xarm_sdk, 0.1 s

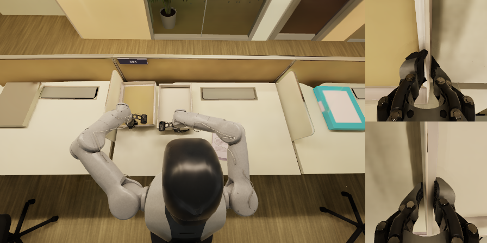R 434 61 70, 8 18 -98, 100 0 8, 13. L 459 378 53, 0 0 -100, -100 -4 0, 2. Camera 80 18 1106, 37 -1 -93, -1 -100 1
right.set_servo_cartesian([433.8, 61.1, 69.7, 175.4, -10.2, 91.0])
right.set_gripper_position(88)
left.set_servo_cartesian([459.0, 378.2, 53.1, -179.9, 0.0, -87.7])
left.set_gripper_position(14)

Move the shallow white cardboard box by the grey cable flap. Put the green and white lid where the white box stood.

right.set_servo_cartesian([426.3, -2.5, 68.2, 172.0, -10.0, 92.1])
right.set_gripper_position(0)
left.set_servo_cartesian([457.5, 367.2, 53.2, -179.9, 0.1, -87.6])
left.set_gripper_position(0)
